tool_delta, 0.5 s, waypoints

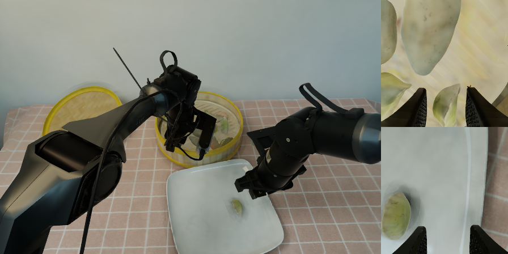R 140 475 259, -8 99 11, 96 4 29, 31. L -48 496 429, -9 97 21, -30 17 -94, 28. Camera 547, -2 72 69, 100 3 0

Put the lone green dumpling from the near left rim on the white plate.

R498545506544495512501 L497498507502498499495
